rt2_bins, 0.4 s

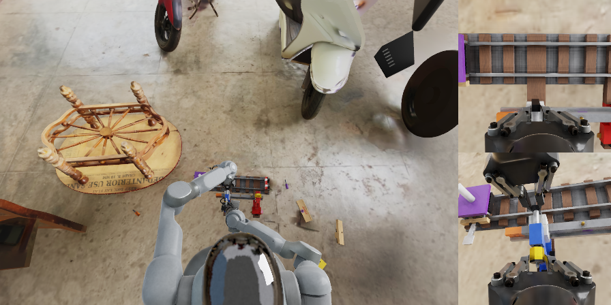R 441 46 126, 51 17 -85, -4 -98 -22, 25. L 535 42 127, -1 2 -100, -4 -100 -2, 14. Camera 46 17 1541, 47 1 -88, 0 -100 -1

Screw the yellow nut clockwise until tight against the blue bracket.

0 129 127 127 187 126 127 255 128 128 128 128 128 128 255
